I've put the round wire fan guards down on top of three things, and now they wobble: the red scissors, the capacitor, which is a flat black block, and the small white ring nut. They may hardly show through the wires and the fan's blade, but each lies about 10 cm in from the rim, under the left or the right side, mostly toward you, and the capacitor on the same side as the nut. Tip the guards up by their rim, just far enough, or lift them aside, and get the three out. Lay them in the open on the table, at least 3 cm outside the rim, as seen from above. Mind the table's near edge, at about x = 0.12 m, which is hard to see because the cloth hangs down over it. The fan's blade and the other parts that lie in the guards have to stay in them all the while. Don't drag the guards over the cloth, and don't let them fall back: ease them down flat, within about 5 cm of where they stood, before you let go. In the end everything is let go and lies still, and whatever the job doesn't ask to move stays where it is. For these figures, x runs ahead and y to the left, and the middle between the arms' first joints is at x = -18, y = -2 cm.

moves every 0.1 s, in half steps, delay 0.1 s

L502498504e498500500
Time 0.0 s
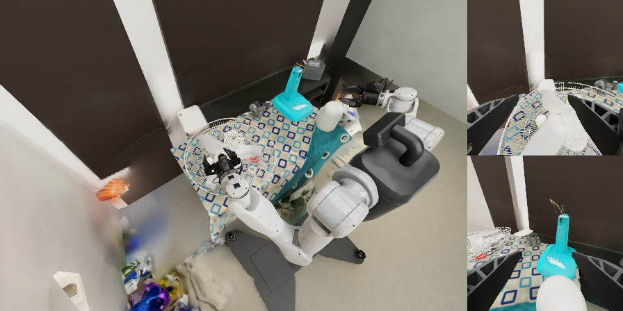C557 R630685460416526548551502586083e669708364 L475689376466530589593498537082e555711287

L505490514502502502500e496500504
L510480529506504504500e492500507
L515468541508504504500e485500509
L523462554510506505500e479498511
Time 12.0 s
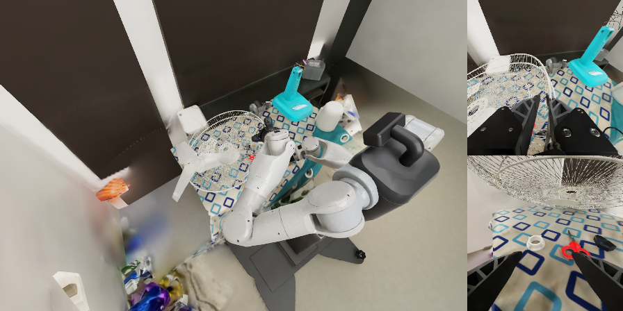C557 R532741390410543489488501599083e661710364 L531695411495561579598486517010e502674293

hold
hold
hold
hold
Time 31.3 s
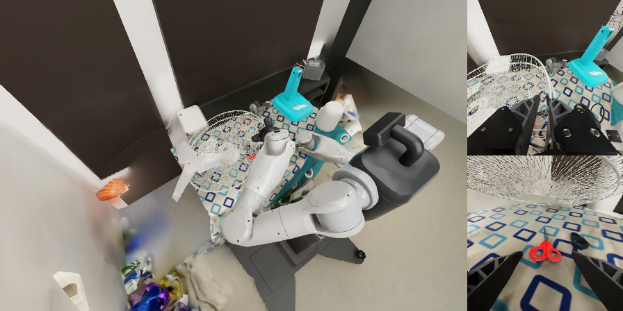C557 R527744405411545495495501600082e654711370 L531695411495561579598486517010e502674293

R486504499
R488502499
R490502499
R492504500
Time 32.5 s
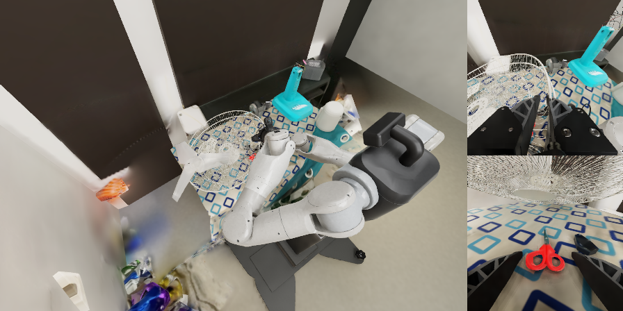C557 R522747405411545495495501600082e649711371 L531695411495561579598486517010e502674293

R492504501
R492504500
R496502500
hold
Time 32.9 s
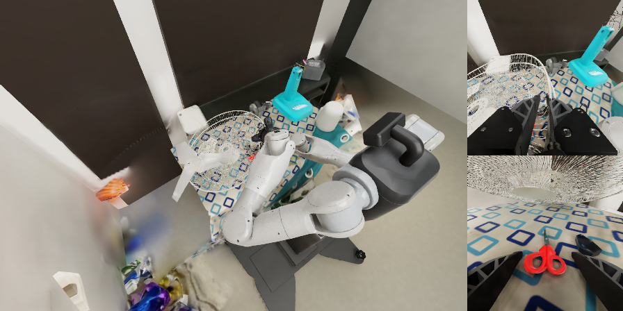C557 R520748405411545495495501600082e647711371 L531695411495561579598486517010e502674293

hold
hold
R500498502500500500460
R500498502500500500460
R500500500500500500460
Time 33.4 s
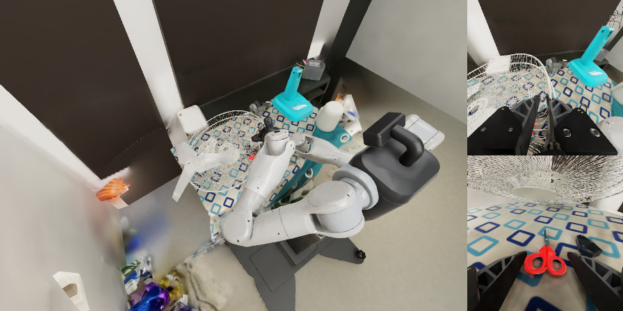C557 R520748405411544495495501600064e647711371 L531695411495561579598486517010e502674293

R500500500500500498460
R500500500500500498460
R500500500500500500460
R510492505
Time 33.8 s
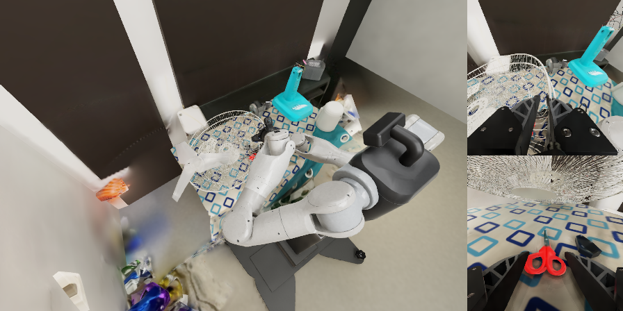C557 R520747405411545495495501600060e647711372 L531695411495561579598486517010e502674293

R517486511
R521484517
R521484515
R513490509
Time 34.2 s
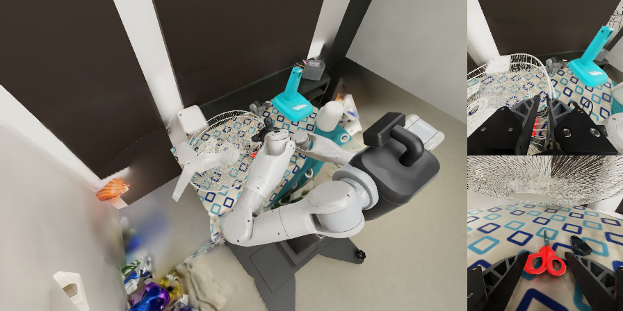C557 R523745407411545495495501600060e649711372 L531695411495561579598486517010e502674293

R515492511500502500490
R519492513
R525490518500504500490
R523488515
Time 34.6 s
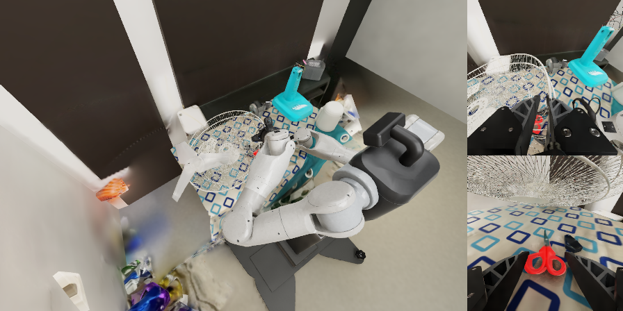C557 R527743409411544496496500600060e652711373 L531695411495561579598486517010e502674293

R523490515500504498490
R523490517
R523492515500504500490
R525498518500506500490
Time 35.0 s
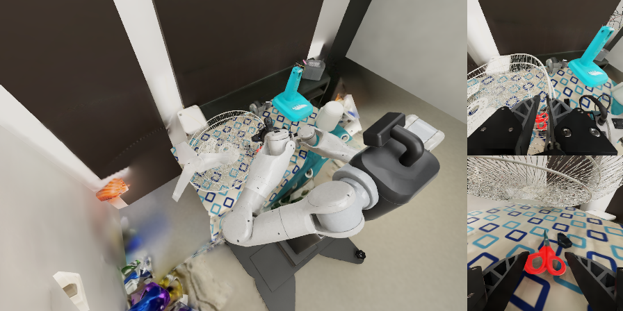C557 R530741412411545498497500600060e655710373 L531695411495561579598486517010e502674293

R527500518500508500490
R527500520500508500490
R525500518498506500490
R525498518500506500490
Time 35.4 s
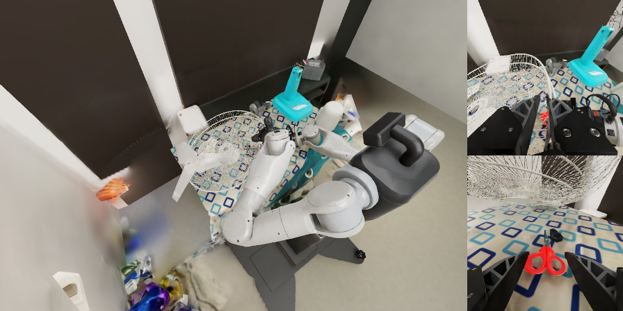C557 R536740416411545502502500600060e659710371 L531695411495561579598486517010e502674293

R525498518500506500490
R525500518500508500490
R525500520500508500490
R525500518500506500490
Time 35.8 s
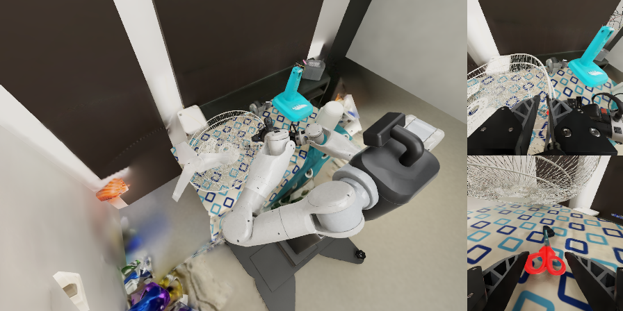C557 R541740419411545506507500600060e662709370 L531695411495561579598486517010e502674293

R527498518500506500490
R527498518500508500490
R527500518500508500490
R525500518500506500490
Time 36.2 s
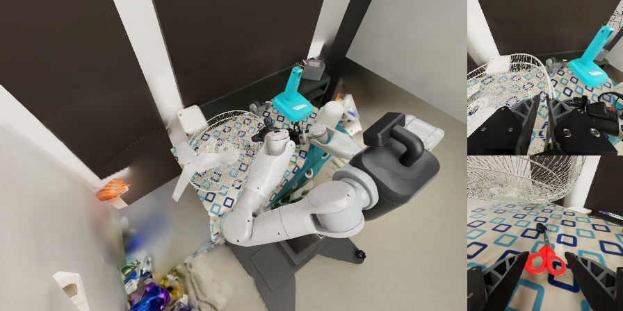C557 R546740423411545510512500599060e665709369 L531695411495561579598486517010e502674293

R515500513
R515498513500504500490
R521498513500506500490
R527500518500508500490
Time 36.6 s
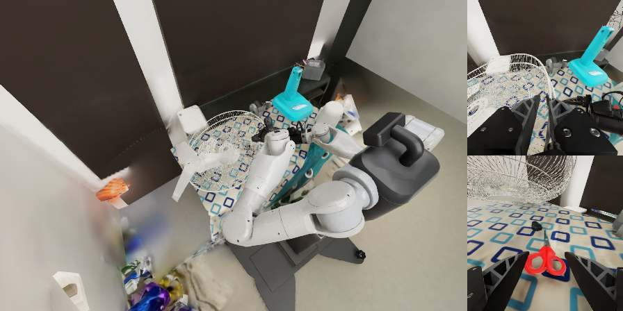C557 R549740425412545513515500599060e667708368 L531695411495561579598486517010e502674293

R527500518500508500490
R527500520500508500490
R525500518500506500490
R525500518500506500490
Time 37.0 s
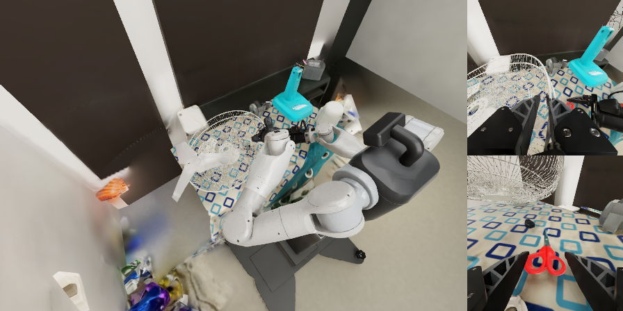C557 R554740429412545517520500598060e669708366 L531695411495561579598486517010e502674293

R515498511
R517500511500504500490
R521500515500506500490
R527502520500508500490
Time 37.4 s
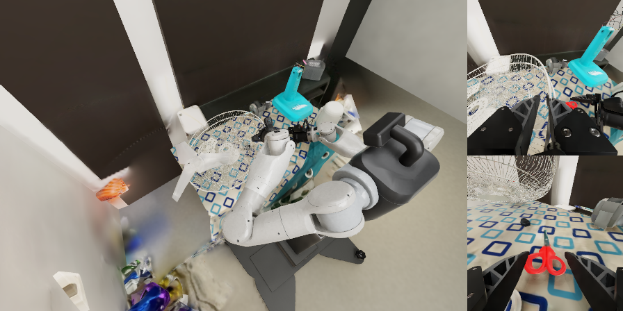C557 R558740432413545520523500597060e671707365 L531695411495561579598486517010e502674293

R525500518500506500490
R525502516500506498490
R521500515500506500490
R519502513
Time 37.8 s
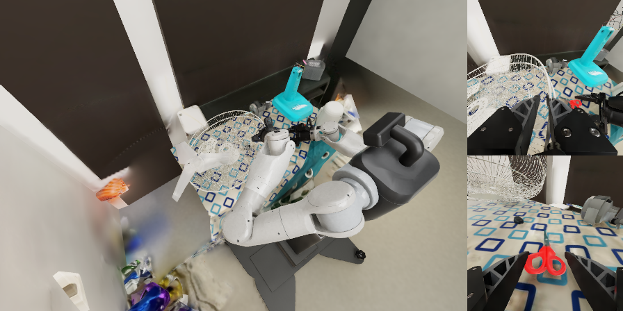C557 R563740435414545524527500596060e673707364 L531695411495561579598486517010e502674293

R515502511500504500490
R512508507
R508510504
R510512507
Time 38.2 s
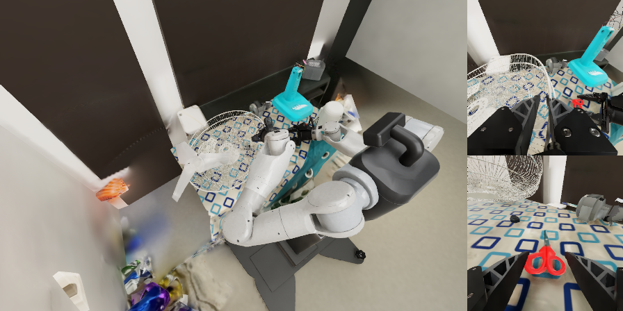C557 R565741437414545526529500596060e674706363 L531695411495561579598486517010e502674293

R510512505
R508512504
R506510504
R506508504
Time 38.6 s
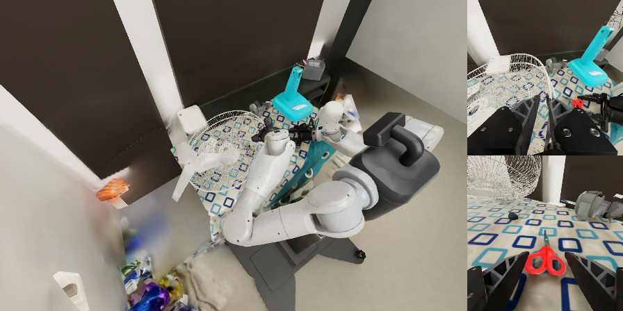C557 R566743437414545526529500596060e674706363 L531695411495561579598486517010e502674293

R506506504
R506506504
R506506504
R504504504
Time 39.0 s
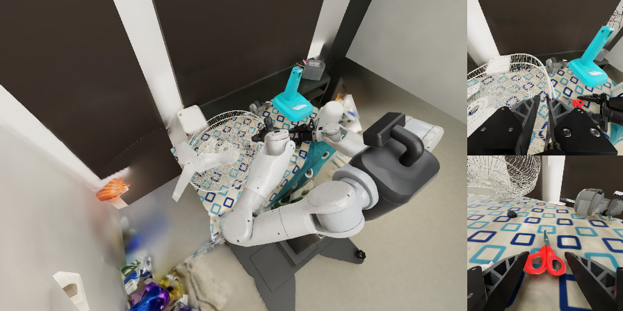C557 R567745438414545526529500596060e674706363 L531695411495561579598486517010e502674293

R504504502
R502506502
R502508502
R502508502
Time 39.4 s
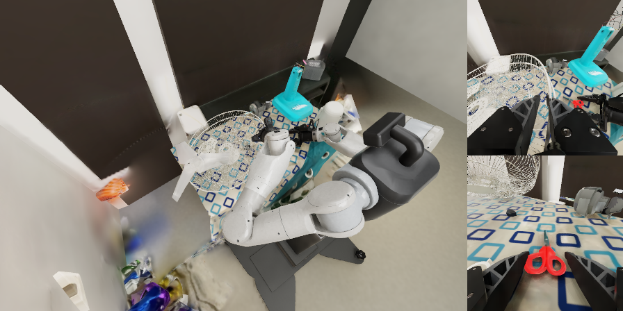C557 R568746438414545526529500596060e674706363 L531695411495561579598486517010e502674293

R500508502
R500508500
R500506500
hold
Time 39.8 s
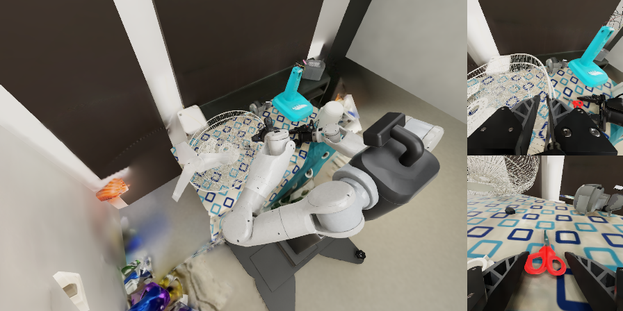C557 R568748439414545526529500596060e674706363 L531695411495561579598486517010e502674293

hold
hold
hold
R498502500500502500520
R500500500500502500520
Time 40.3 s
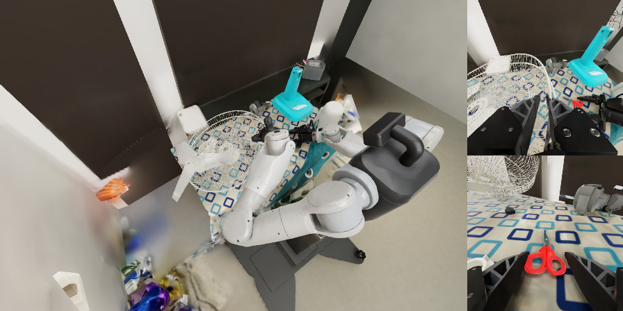C557 R568748439414545526529500596061e674706363 L531695411495561579598486517010e502674293

R500500498500500500516
hold
R508490499
R514480497
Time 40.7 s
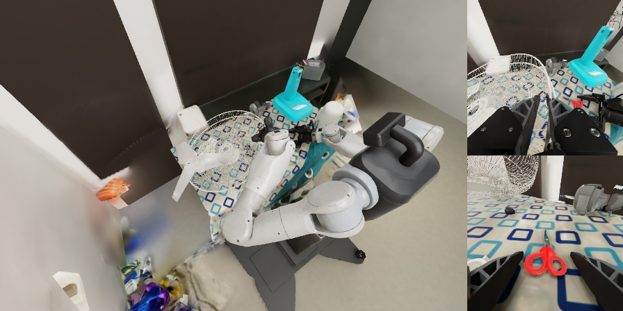C557 R568748438414545526529500596078e674706363 L531695411495561579598486517010e502674293

R516472497
R516472497
R510482499
R496486496500498500500
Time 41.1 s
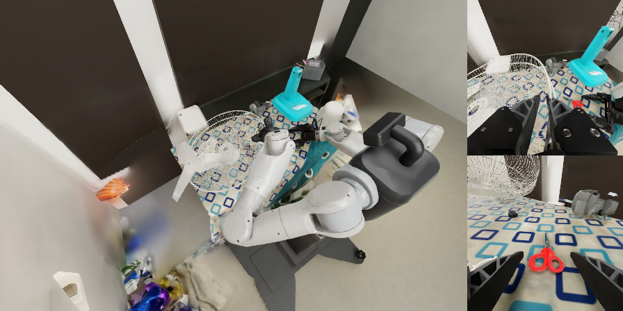C557 R570743438414545526529500596078e677705362 L531695411495561579598486517010e502674293

R487482489500496500500
R481476489500494500500
R479476489500494500500
R482482493
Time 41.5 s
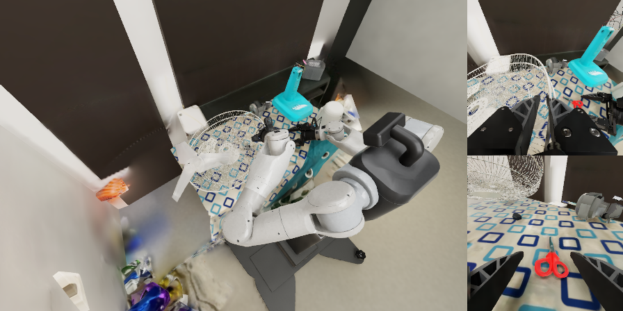C557 R569740435414546523527501596078e677705363 L531695411495561579598486517010e502674293

R478490493502496502500
R474498494502494502500
R470498494502494502500
R470498494500494500500
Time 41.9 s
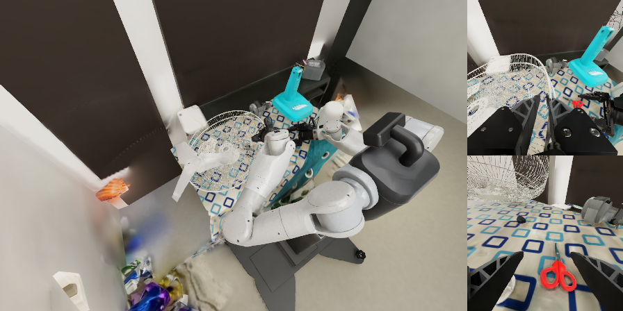C557 R564739434413545521523500597078e675706365 L531695411495561579598486517010e502674293

R468498492500494500500
R468498494500494502500
R468500492
R470500494502496502500
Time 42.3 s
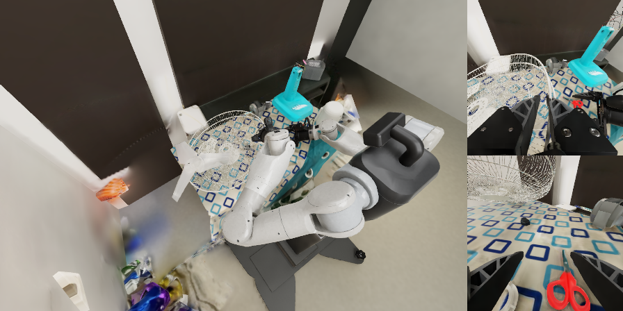C557 R558739432412545517519501598078e672707367 L531695411495561579598486517010e502674293

R470498492502494500500
R470498494500494500500
R468498492500494502500
R468500492500494502500
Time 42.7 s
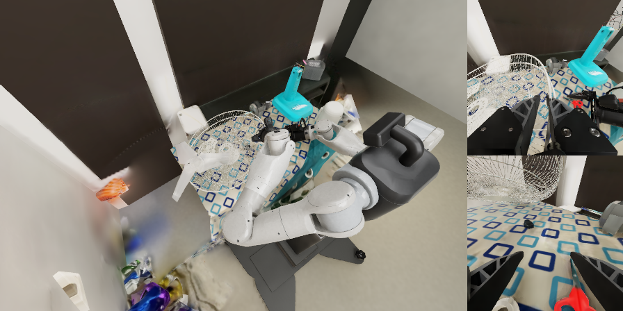C557 R554740431412545514516501599078e669708369 L531695411495561579598486517010e502674293

R468498492500494502500
R468498494502494500500
R468498494502494500500
R468498492
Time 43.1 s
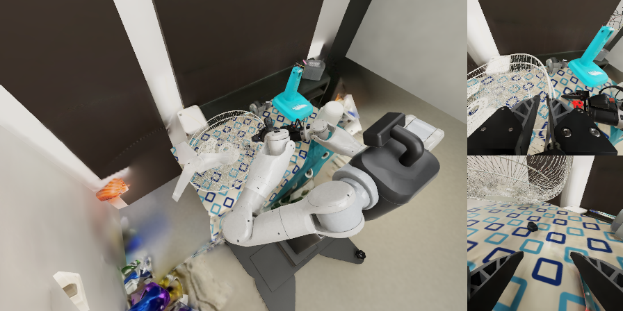C557 R547740429411544510511500599078e665708372 L531695411495561579598486517010e502674293

R470498492500494502500
R470500492500494502500
R470498496500496502500
R468498492500494500500
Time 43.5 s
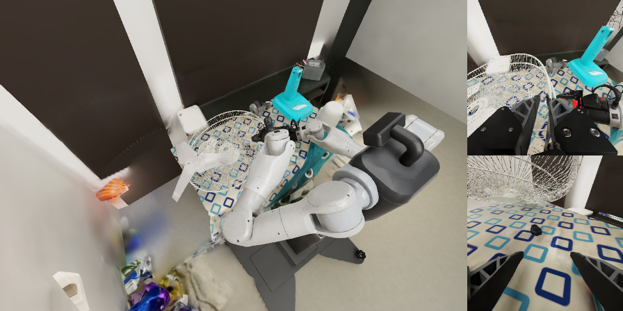C557 R541741427410544506507501600078e661709374 L531695411495561579598486517010e502674293

R472498494
R474498494502496502500
R476498495
R478498497500496500500
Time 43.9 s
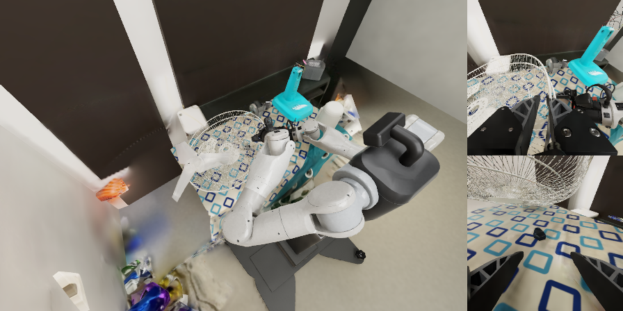C557 R536741425410544504504501600078e657709376 L531695411495561579598486517010e502674293

R480498497
R482498499500496500500
R488498497
R488496499
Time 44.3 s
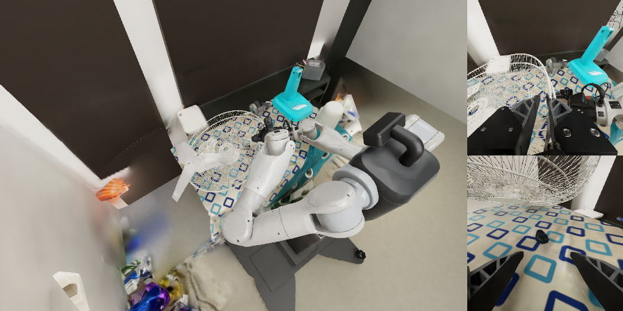C557 R533741425410544501502501600078e654709378 L531695411495561579598486517010e502674293

R486498497502498502500
R486498497
R488498497
R488496497
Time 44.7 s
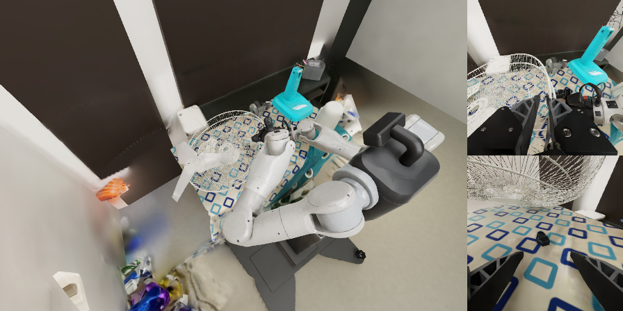C557 R531741424410544500500501600078e653709378 L531695411495561579598486517010e502674293

R490496499500498500500
R490496499
R490498499
R488498497500498502500
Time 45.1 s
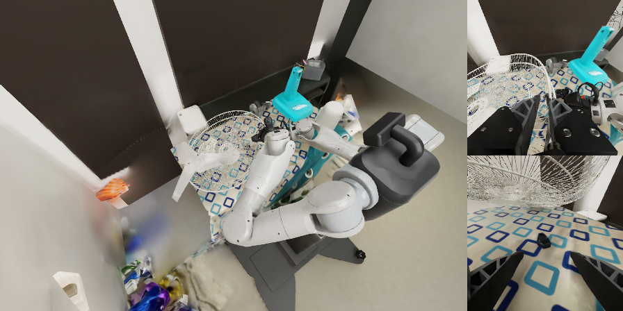C557 R529741423410544499499501600078e651709379 L531695411495561579598486517010e502674293

R488498499
R488496499
R490496497502498500500
R490496499
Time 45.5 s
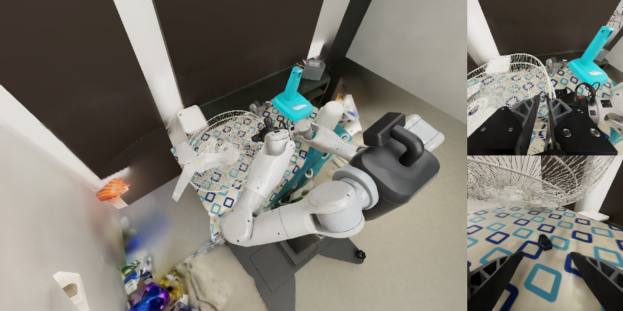C557 R528742423410544498498501600078e650709379 L531695411495561579598486517010e502674293

R490498499500498502500
R492498500
R496496500
R496494500
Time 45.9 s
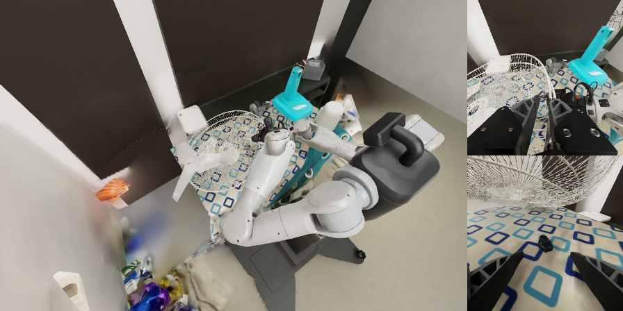C557 R527742423410544497497501600078e649709380 L531695411495561579598486517010e502674293

R496496500
R496496500
hold
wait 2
R488502499500496500486
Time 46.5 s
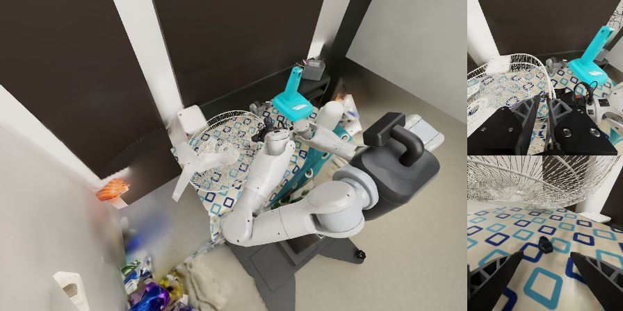C557 R526741423410543497497501600078e648709380 L531695411495561579598486517010e502674293

R478506499500492500486
R476506501500490500492
R478508501500492498500
R486504501
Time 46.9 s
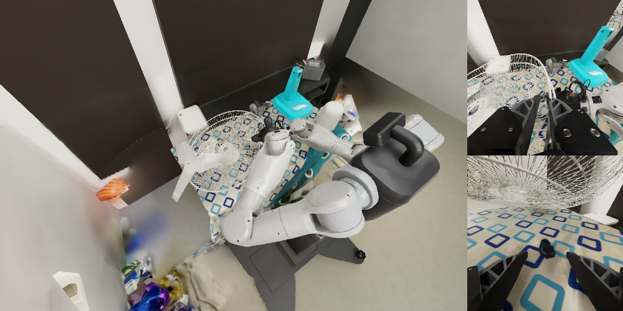C557 R522742422410543492492501600065e645708383 L531695411495561579598486517010e502674293

R486504499502496500500
R486508499502494500500
R486508499
R486506501500496500500
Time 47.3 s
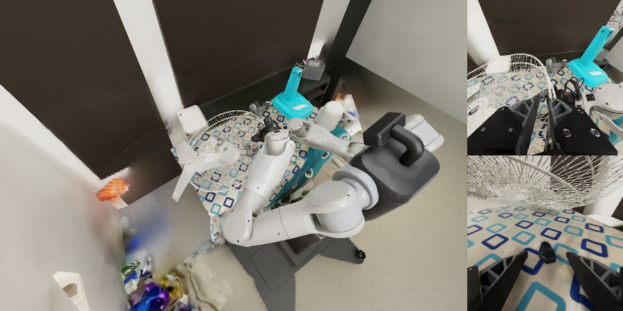C557 R519743422410543490489500599065e642707385 L531695411495561579598486517010e502674293

R488506501
R490504501500498498500
R490504499500496498500
R490504499
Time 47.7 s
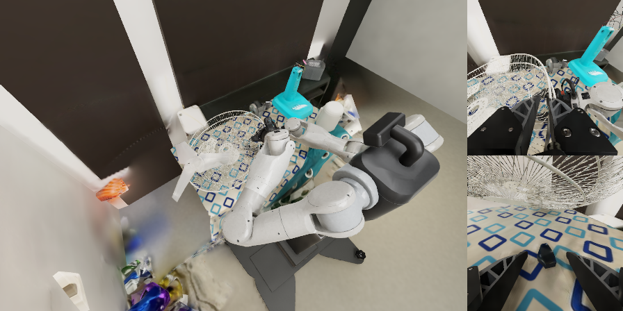C557 R517744422411543487486500599065e639707386 L531695411495561579598486517010e502674293

R492504501
R494506500
R494506500
R494506500
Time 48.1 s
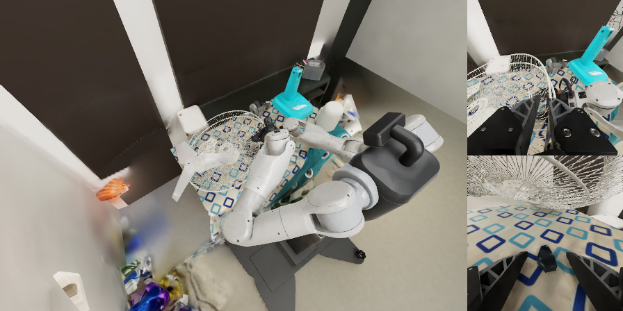C557 R515745422411543487485501599065e637706387 L531695411495561579598486517010e502674293

R494506500
R494506502
R494506500
R494504500
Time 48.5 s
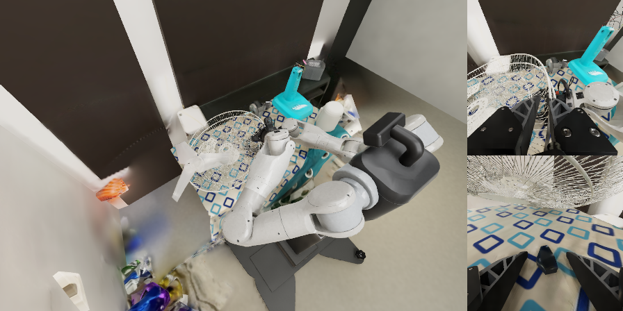C557 R514746422411543487485501599065e636706387 L531695411495561579598486517010e502674293

R494506500
R494506500
R496504500
hold
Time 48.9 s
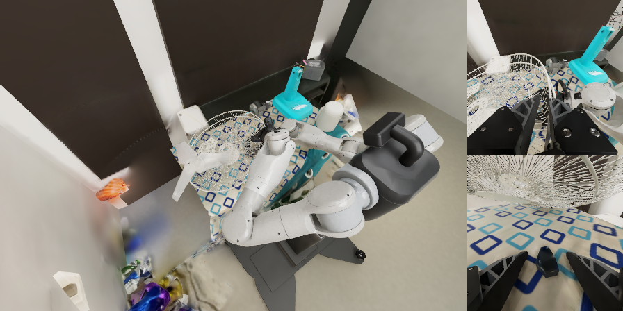C557 R513747422411543487485501599065e635706387 L531695411495561579598486517010e502674293

hold
hold
hold
R500502502500498500460
R500500500500498500460
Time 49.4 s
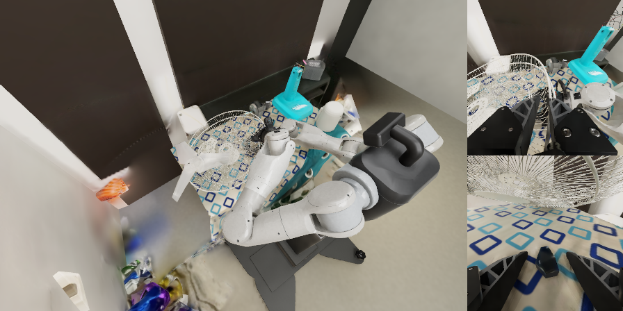C557 R512747422411544486485500599057e634706387 L531695411495561579598486517010e502674293

R500500500500500500460
R500500500500500500469
R502502498500500500473
R502502498500500500473
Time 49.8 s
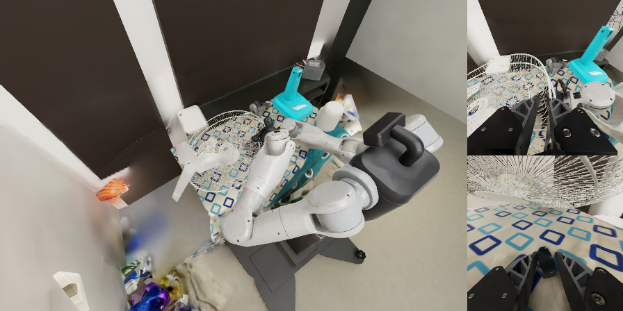C557 R512747422411543486485500599028e634705387 L531695411495561579598486517010e502674293

R505494508500500500473
R511486519
R514480525
R512478525
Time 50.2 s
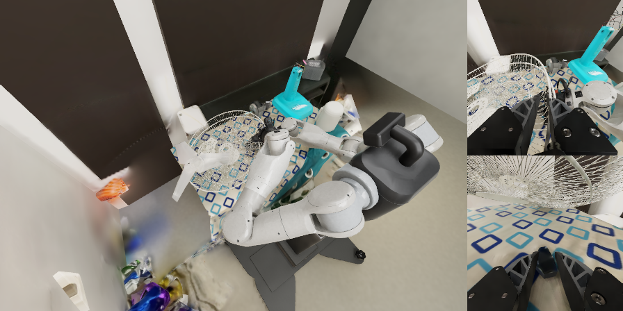C557 R514746423411544486484500599028e635705388 L531695411495561579598486517010e502674293

R509484519
R511486521500502500490
R512486525500506500490
R514484529500508502490
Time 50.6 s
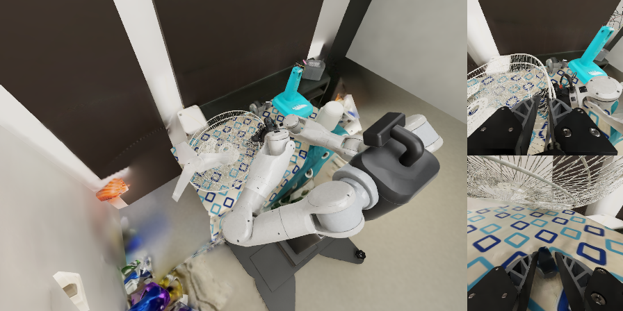C557 R516743427411544487485501599028e637705390 L531695411495561579598486517010e502674293

R516486525500506502490
R518488527500506500490
R516486527500506500490
R516492525500510500490
